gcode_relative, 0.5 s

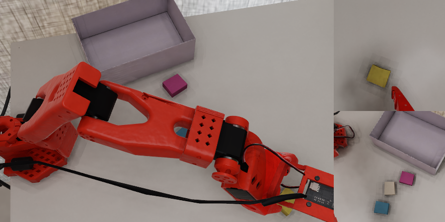R 314 -110 49, 49 -17 -85, -52 -84 -13, 55. Camera 164 -219 526, 3 45 -89, 100 -7 -1

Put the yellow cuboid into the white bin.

G91 G1 X6.5 Y-4.4 Z-1.9 A-1.3 B0.3 C1.8 S54.8
